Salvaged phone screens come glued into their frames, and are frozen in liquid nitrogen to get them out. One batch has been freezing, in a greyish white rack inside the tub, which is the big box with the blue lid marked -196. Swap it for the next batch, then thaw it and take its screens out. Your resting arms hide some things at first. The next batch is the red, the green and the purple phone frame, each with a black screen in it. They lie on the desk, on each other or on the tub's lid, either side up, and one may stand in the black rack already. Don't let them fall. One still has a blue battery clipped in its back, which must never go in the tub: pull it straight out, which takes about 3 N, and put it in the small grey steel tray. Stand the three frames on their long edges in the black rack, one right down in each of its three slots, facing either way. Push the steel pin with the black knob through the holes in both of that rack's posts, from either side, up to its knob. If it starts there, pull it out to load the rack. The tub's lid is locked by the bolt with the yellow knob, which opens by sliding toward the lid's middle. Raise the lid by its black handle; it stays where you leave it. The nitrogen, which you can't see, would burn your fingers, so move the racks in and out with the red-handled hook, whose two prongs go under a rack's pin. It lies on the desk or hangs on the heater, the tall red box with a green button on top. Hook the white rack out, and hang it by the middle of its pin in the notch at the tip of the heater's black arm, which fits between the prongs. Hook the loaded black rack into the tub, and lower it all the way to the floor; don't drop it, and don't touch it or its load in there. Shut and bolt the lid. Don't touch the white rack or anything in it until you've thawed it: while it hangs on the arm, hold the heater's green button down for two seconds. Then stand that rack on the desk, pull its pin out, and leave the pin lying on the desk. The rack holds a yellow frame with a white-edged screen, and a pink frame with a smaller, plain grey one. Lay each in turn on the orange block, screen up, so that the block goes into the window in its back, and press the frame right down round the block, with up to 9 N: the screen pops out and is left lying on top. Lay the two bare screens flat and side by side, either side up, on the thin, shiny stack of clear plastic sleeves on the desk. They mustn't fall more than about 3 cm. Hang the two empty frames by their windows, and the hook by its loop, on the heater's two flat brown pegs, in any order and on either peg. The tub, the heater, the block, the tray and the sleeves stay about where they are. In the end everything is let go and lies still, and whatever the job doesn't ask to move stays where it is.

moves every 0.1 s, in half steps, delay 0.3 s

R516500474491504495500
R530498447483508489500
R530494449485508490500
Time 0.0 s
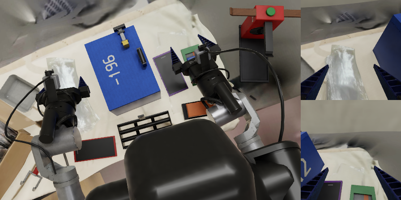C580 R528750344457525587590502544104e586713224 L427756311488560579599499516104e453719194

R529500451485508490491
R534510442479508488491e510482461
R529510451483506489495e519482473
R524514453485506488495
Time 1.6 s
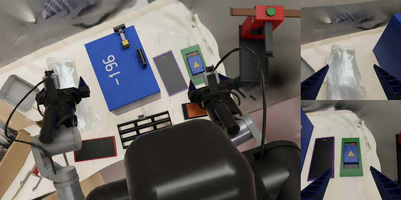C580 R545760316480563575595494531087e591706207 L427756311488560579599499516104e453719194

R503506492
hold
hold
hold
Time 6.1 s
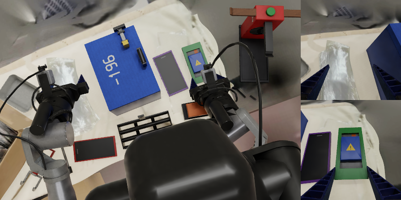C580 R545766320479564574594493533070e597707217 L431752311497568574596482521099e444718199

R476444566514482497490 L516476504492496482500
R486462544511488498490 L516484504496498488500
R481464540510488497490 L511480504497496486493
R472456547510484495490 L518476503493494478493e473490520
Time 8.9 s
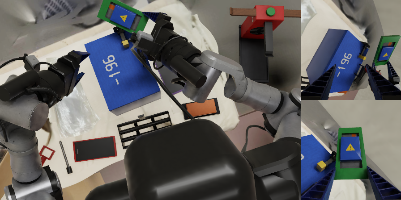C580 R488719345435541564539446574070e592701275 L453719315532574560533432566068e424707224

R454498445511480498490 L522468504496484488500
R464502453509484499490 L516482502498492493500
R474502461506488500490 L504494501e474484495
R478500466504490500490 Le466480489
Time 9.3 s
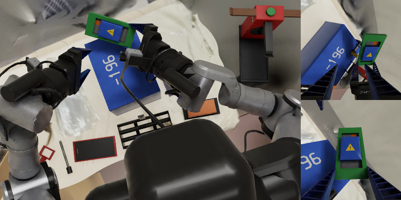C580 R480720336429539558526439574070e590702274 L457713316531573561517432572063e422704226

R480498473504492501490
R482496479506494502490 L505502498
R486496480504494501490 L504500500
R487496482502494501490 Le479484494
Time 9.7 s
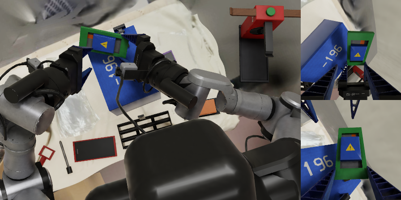C580 R476722329425539554519435574070e589703273 L458711316531572562514432572062e419702227

R488494485504496501490 Le473482492
R488492487503496503490
R487494484501494503490 L503500497
R490494488
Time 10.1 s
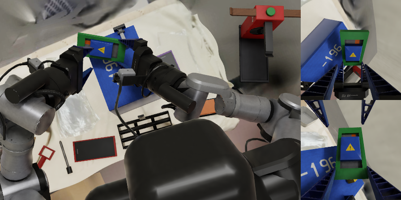C580 R474723325424539553517433573070e589704272 L458711316531572562514432572062e417701226

R492492493
R492490497 Le492492499
R494490498 Le492492499
R494490498
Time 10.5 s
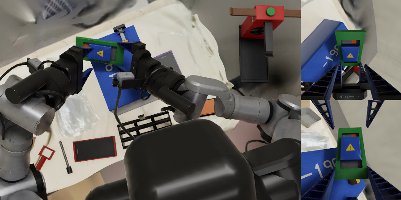C580 R473723323423539551515433573070e589704271 L458711316531572562515432572062e415700225

R494490498
R494490498
R494490498
R494492498
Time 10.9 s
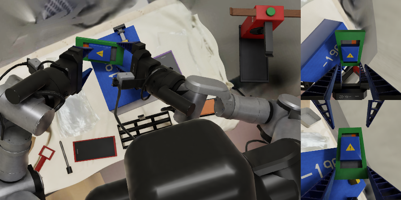C580 R473723323423539551515433573070e589704271 L458711316531572562514432572062e414699225

R496494499
R498496499
hold
hold
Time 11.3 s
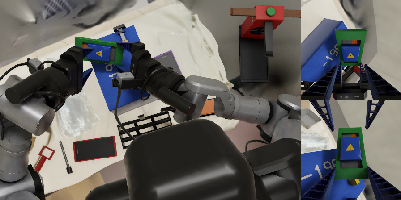C580 R473722323423538551515433573070e589704271 L458711316531572562514432572062e414699225

L508514512
L516524521499502502500
L513528524
L508520520
L502512511
L498510512
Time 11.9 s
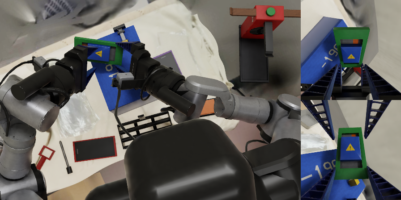C580 R473722323422537551515433573070e589704271 L461714318532573561515433572062e416700226

L497512514
L500512513
L498508510
L497506509
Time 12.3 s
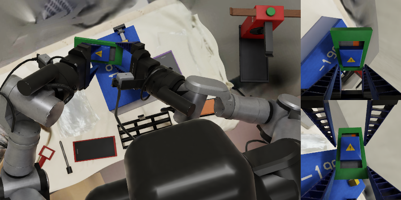C580 R473722323422537551515433572070e589704271 L462717320532573561515433572062e417701227

L496508511
L498510512
L497508509
L495502507501500503460
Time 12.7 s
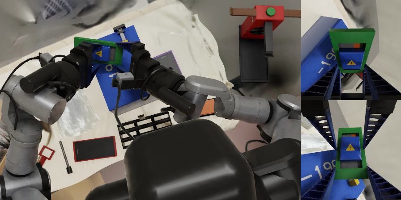C580 R473722323422537551515433572070e589704271 L463719322532573561515433572062e418701228

L494500504501500503460
L494502504499498502460
L495502502499498502460
L495502502499498502460
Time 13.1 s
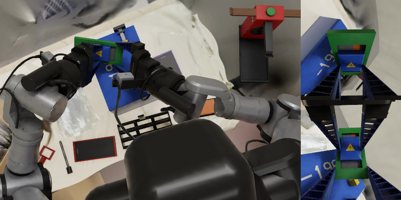C580 R473722323422537551515433572070e589704271 L463720323532573561516433572048e418701228

L495502502
L495502502
L495502502
L495502502
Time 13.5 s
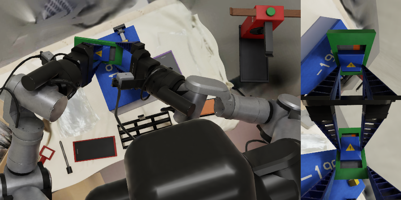C580 R473722323422537551515433572070e589704271 L463720323532573560516433573048e418701228

L495502502
L495502502
L495502502
L495502502
L495500502
L495500502
L495502502
L495502502
L495500502
L495496496
L497490490
L497486486
R501504503 L501484485
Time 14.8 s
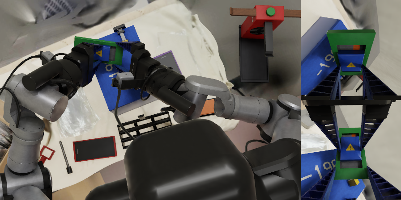C580 R473722323422537551515433572070e589704271 L463720323532573561516433573048e418701228

R503506503 L495458462
L491432439
L494450459
L502482488
